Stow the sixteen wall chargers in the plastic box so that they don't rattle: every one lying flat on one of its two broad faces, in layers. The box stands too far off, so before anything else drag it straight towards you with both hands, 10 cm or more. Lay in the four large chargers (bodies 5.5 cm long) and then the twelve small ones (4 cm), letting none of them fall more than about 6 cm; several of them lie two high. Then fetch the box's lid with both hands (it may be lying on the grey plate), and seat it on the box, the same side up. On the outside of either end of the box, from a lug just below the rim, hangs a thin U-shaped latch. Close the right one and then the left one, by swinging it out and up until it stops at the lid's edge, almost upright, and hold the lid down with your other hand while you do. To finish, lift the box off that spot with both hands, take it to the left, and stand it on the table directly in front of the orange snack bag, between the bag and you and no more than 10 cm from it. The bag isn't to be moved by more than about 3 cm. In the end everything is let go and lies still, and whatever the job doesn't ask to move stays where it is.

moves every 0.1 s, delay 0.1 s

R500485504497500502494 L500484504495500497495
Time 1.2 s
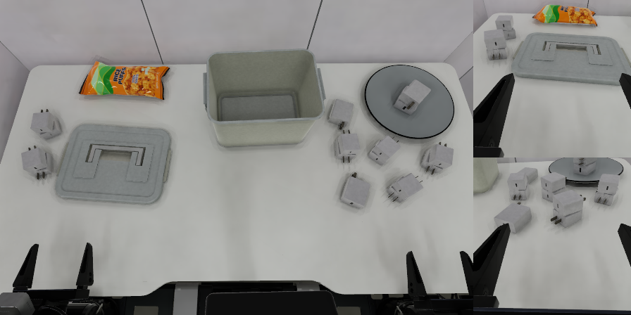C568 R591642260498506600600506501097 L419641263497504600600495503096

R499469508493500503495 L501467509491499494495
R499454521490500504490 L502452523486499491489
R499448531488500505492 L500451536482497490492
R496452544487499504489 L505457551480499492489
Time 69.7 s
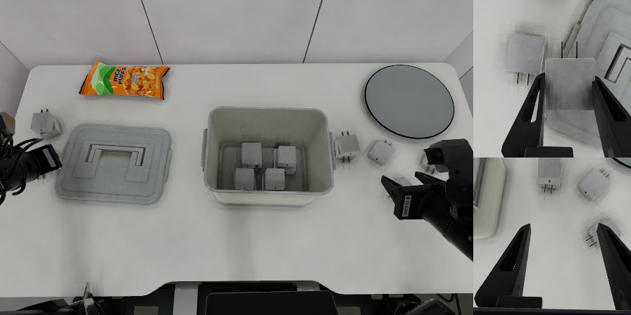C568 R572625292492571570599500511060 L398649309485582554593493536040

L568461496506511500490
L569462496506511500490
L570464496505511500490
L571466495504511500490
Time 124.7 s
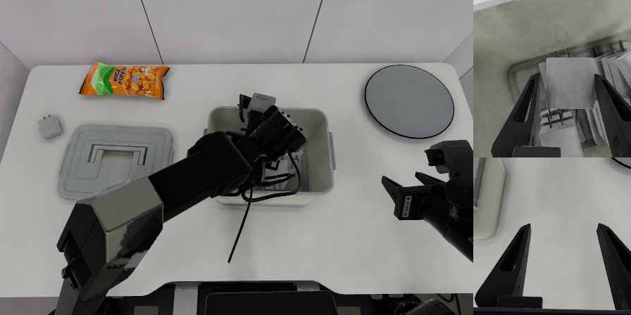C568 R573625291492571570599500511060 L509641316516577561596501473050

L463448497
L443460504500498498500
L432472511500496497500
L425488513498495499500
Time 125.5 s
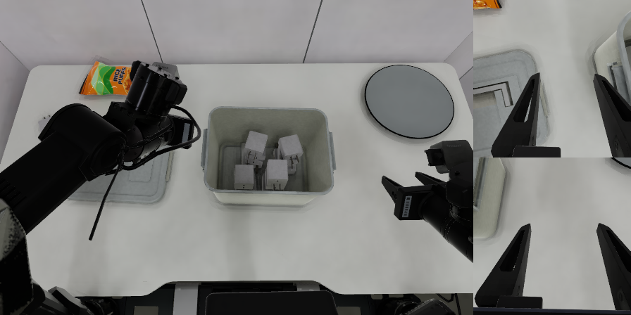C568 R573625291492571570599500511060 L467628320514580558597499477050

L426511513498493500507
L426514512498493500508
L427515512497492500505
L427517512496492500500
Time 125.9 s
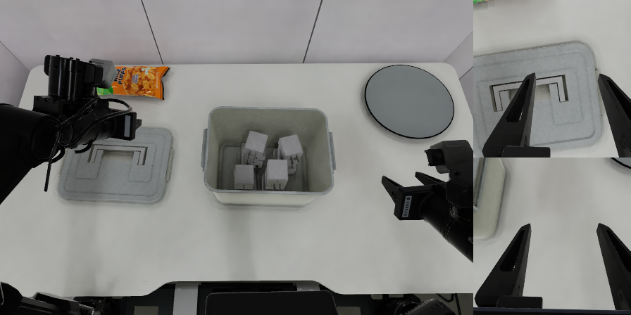C568 R573625291492571570599500511060 L440632325511582556599498484059

L428518512496492500500
L428523512495491500500
L429524513495491500500
L433524513494491501500
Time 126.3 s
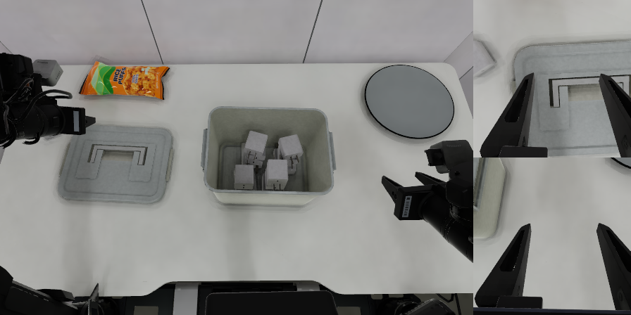C568 R573625291492571570599500511060 L413638328505584554600498493060

L436525512494491500500
L446526510494491500500
L453527509493491500500
L467527507493492500500
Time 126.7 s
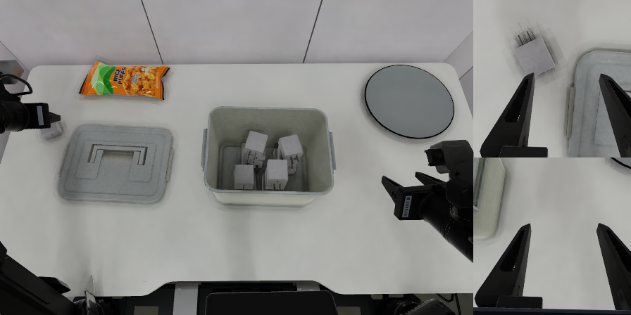C568 R573625291492571570599500511060 L390646333498587549600499505060

L477528506494492500500
L489519503496495500500
L495508501
L497501500
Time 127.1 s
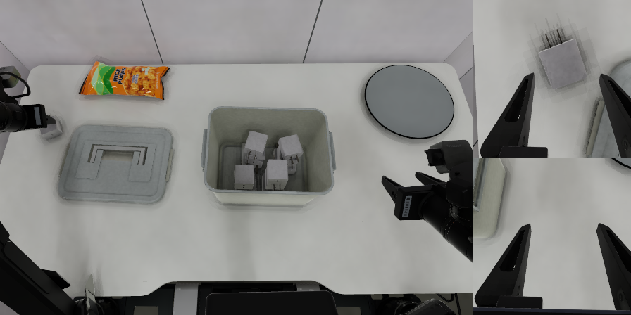C568 R573625291492571570599500511060 L383655334495591542599500513060

L498499500
L498499499
L498499499
L498499499
hold
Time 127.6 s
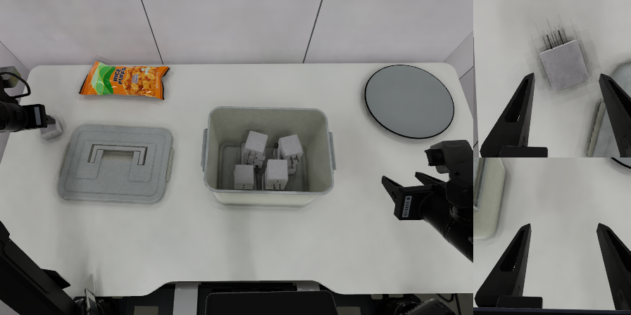C568 R573625291492571570599500511060 L383655334495591542599500513060

hold
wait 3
L500506503499491499500
L500511506498483497500
L502517507499482498500
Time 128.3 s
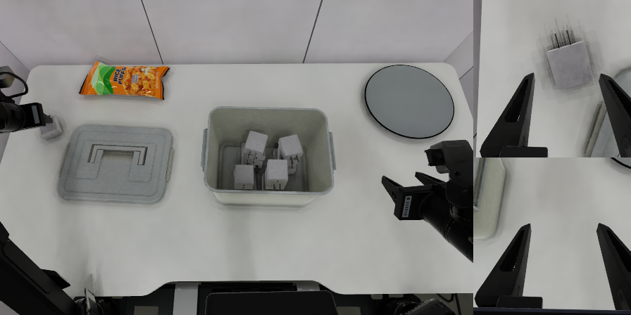C568 R573625291492571570599500511060 L381655334491591541597499524060

L503522507499482500500
L504521504498488501500
L504519503499494502500
L503512502499497501464
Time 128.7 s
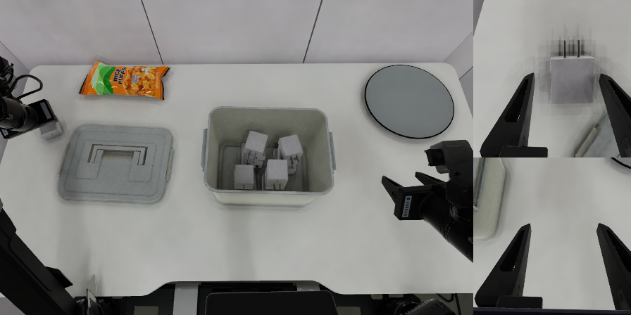C568 R573625291492571570599500511060 L380661337481590538589499545060

L504507500499500500464
L503503500499500500478
L503502500499500500485
L503502501500501500485
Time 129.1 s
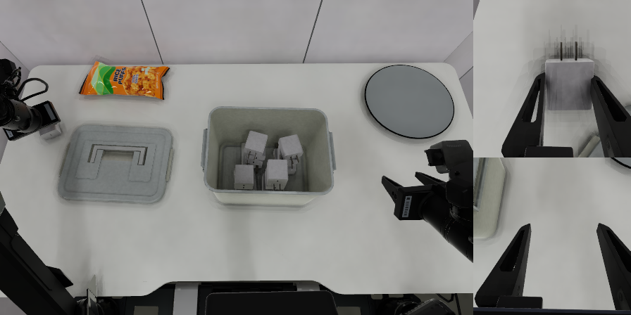C568 R573625291492571570599500511060 L380663337480590538588500547040

L503502500500501500485
L503502500
L502502500
L501502500
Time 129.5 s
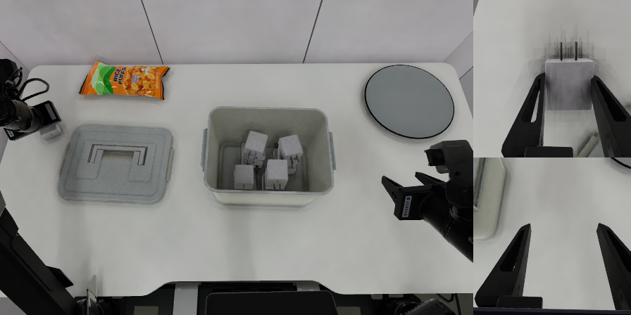C568 R573625291492571570599500511060 L381663337480590538588500547040

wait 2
L511491495505503498490
L522481490512506496490
L541470481513507496490
L553461476513506498490
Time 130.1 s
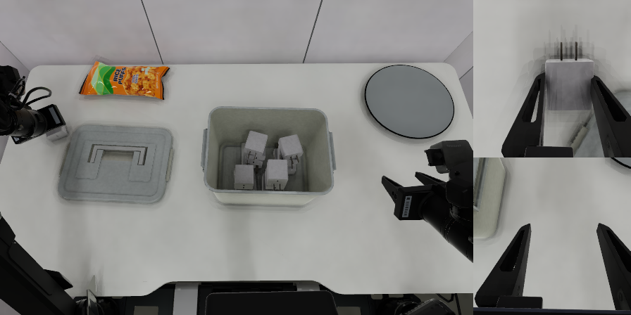C568 R573625291492571570599500511060 L387662335485588545590494543040

L562453478514507499490
L564452477513508499490
L564454477511509500490
L564455477510511501490
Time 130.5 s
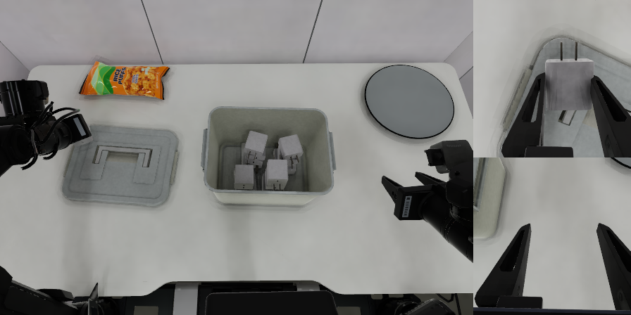C568 R573625291492571570599500511060 L411649326492582556593487533040

L565457476509512501490
L566458476508511501490
L567460477507512502490
L568460478507513501490
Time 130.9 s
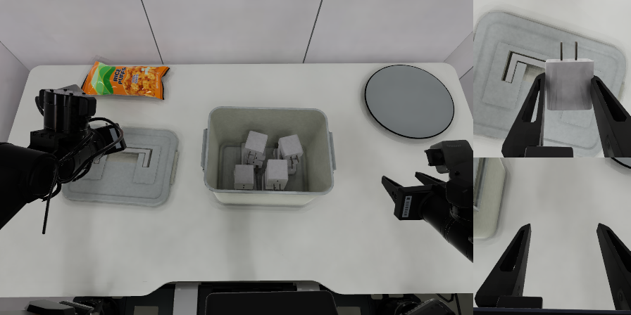C568 R573625291492571570599500511060 L436637317497578563597488520040

L569463478505513501490
L570466478504513502490
L572472479502514503490
L574480479499515504490
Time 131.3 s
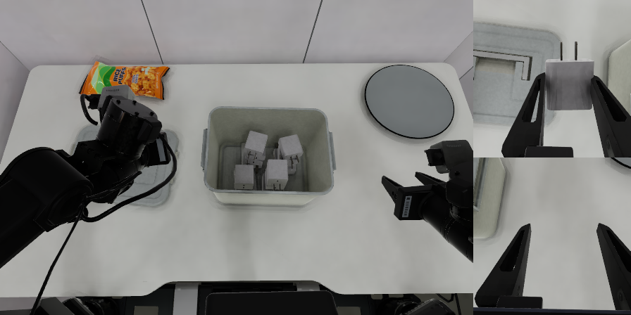C568 R573625291492571570599500511060 L462623309505574567600491503040

L575494480496516505490
L575505482494516506490
L562526488490513507490
L552541495488511507490
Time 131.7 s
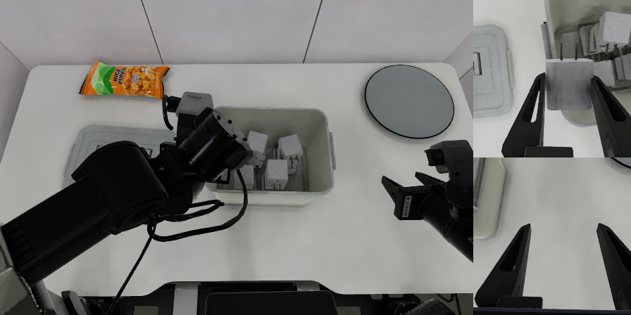C568 R573625291492571570599500511060 L490621301513579560598497482040

L532548501488507507490
L520545504489504505490
L509535505491502504490
L503524507494500502490
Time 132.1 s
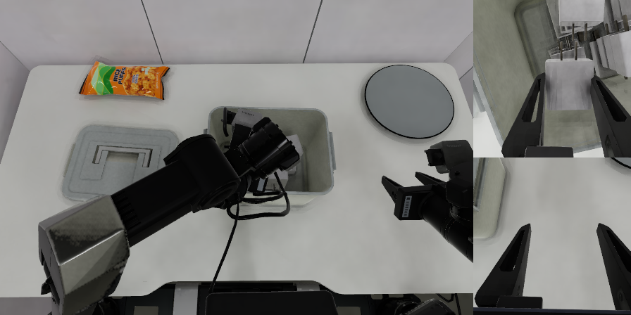C568 R573625291492571570599500511060 L502638300512589544596501473040

L501511507497499500514
L500502505499499499511
L499499503500500500507
L499498503
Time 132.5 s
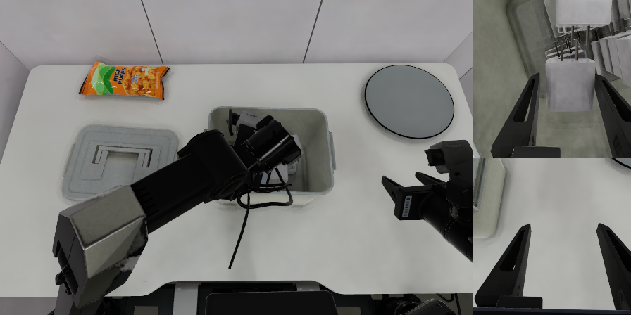C568 R573625291492571570599500511060 L503642301511591540596500473050

L499497503
L499497503
L499497502
L499498501
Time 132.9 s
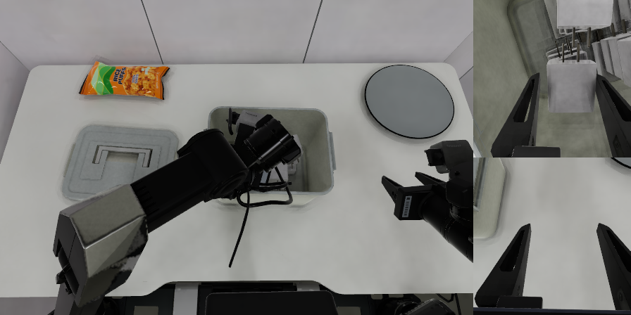C568 R573625291492571570599500511060 L502642302511591540596501473050

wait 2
R485502495497492501500 L498486498501499497500
R470504490495484503500 L497472496502499495500
R454502482494477505500 L488454498505499489500
R445497477494473506500 L479445501507499485500
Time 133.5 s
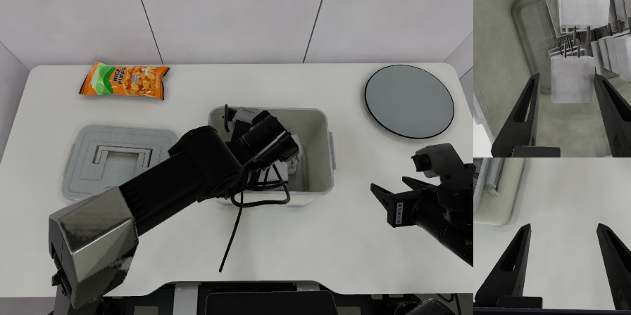C568 R565627288481574565597504524060 L501637301514590542596497473050

R438496473496472507500 L458454509508498484500
R435497472497473508500 L444467516508497483500
R432501473498475509500 L433486519506496486500
R431504475500477510500 L431496519505496487500
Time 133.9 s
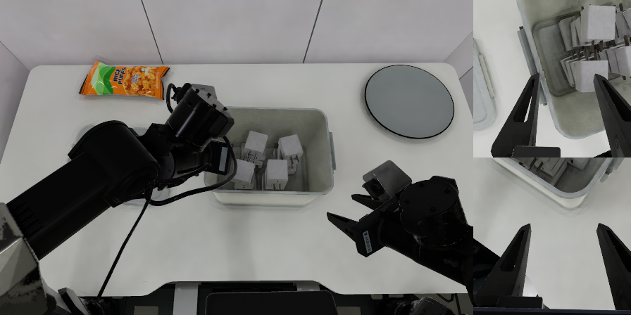C568 R542627277452574547581516557060 L487624306531581549594480472050

R432511477501480510500 L432507519504495490500
R434519479502483508500 L433513519503494492500
R435526484504486507500 L436518518502495493506
R435531488505489507500 L436521519501495494506
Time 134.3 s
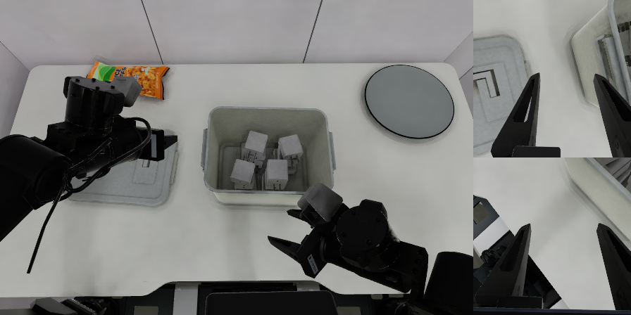C568 R515629270431563535560524576060 L462627313541573554591469473051

R438537495507494506496 L437525518500495495506
R440540501509498505500 L437527519499495495500
R442541510511502502500 L438531518498495496500
R444541518512505500500 L439534518497495496500
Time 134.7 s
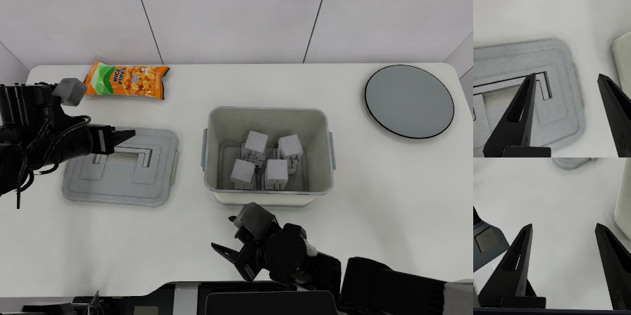C568 R490641270423551538554519582057 L439635320545568557589463474057

R447535526511508499500 L444534517496495497500
R449527531510510499500 L447534516496495497500
R456519531508510499500 L455530514496496498500
R462514529507510500500 L460528511495496499500
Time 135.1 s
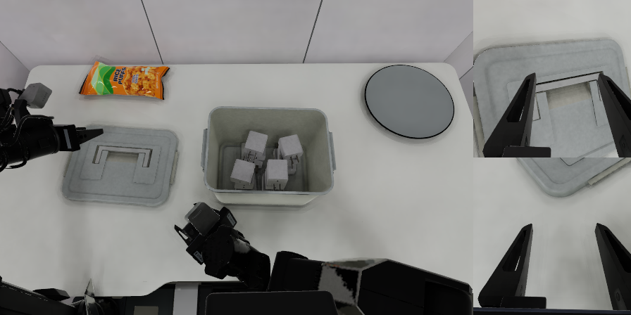C568 R471654280430545555564506576057 L418646325545568558589459479057

R470510524505508500500 L471524508495496500500
R474507520504506500500 L477522507494496501500
R485503512502503500500 L488514504496498501500
R493500504 L495507502
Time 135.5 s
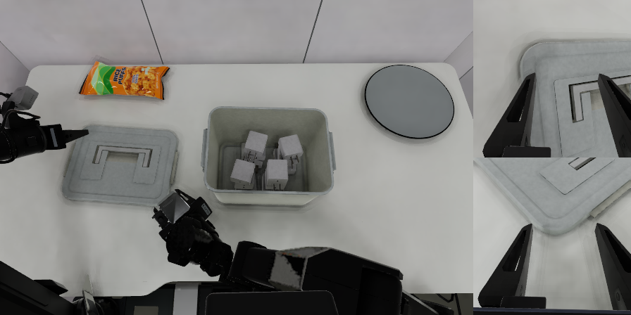C568 R460659289437542565572501570057 L407653328542571556590459485057

R498497501 L499503500
R498496501
R498496501
R498497501
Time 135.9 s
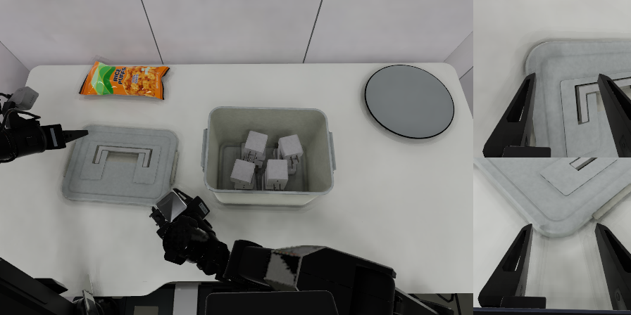C568 R460659289437542565572501569057 L406655328542572556590459486057

R499498501
hold
hold
R498506501 L498506501
R496514502 L495513503
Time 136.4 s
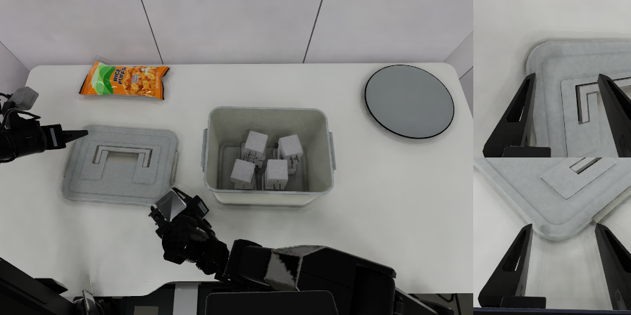C568 R459658289437541565572501569057 L406655328542572556590459486057

R496520502 L496518502500499500500
R497523502 L498521500
R498514501 L500514499
R500507500 L500507499
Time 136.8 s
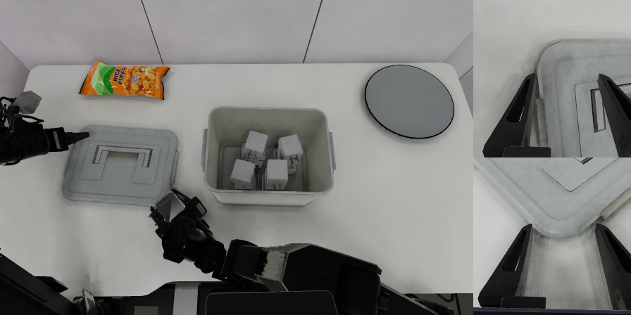C568 R458664290437541566572501569057 L405660329541572557590460486057

L500503500
hold
L501502499
hold
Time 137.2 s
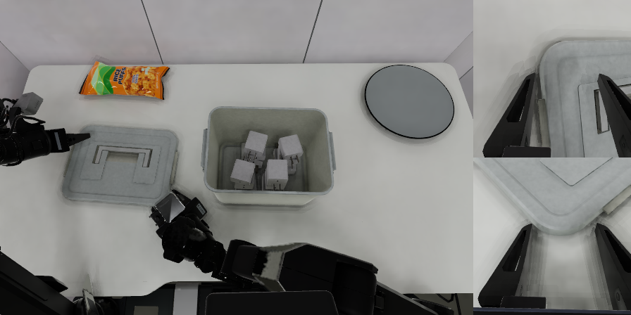C568 R458666290437542566572501569057 L405661329541572557590460486057

hold
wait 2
R499502501 L501501499
R498505502 L501502499
R497505502 L503502498
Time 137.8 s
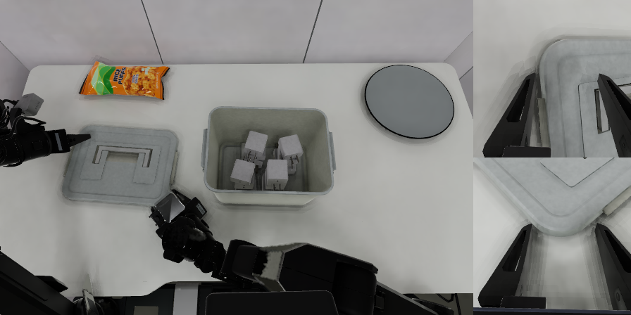C568 R458666290437541566572501569057 L405661329541572556590459486057

R496505502 L503501498
R496502503 L504501497
R496502503 L505500498
R495502503 L506499497
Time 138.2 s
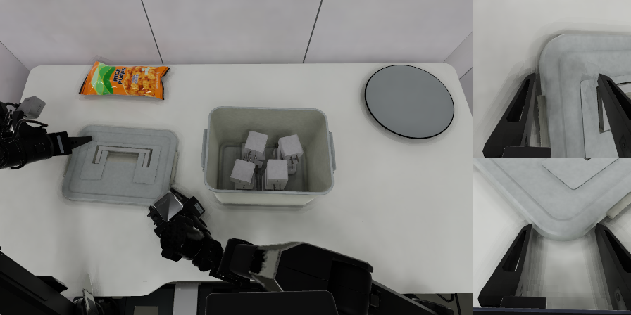C568 R456666291437541566572501569057 L405663328541572556590459487057

R495502503 L506498497
R495500504 L507497497
R494499504 L509497496
R496496503 L510496496
